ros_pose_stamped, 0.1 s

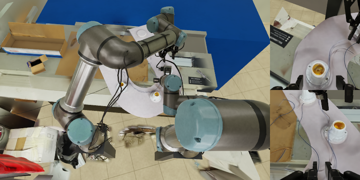R 379 -135 85, 54 0 -84, -1 -100 0, 19. L 531 -180 113, -41 -19 -89, -42 91 0, 66. Camera -144 39 942, 46 0 -89, 5 -100 2
right_pose: {position: {x: 0.3794, y: -0.1352, z: 0.0845}, orientation: {x: 0.960, y: -0.004, z: 0.282, w: 0.001}}
right_gripper: {position: 0.0187}
left_pose: {position: {x: 0.5315, y: -0.1804, z: 0.1132}, orientation: {x: 0.211, y: -0.949, z: 0.051, w: 0.229}}
left_gripper: {position: 0.0657}

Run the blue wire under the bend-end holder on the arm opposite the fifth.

right_pose: {position: {x: 0.3944, y: -0.1340, z: 0.0700}, orientation: {x: 0.959, y: 0.022, z: 0.282, w: -0.007}}
right_gripper: {position: 0.0180}
left_pose: {position: {x: 0.5269, y: -0.1833, z: 0.1013}, orientation: {x: 0.211, y: -0.949, z: 0.050, w: 0.229}}
left_gripper: {position: 0.0662}
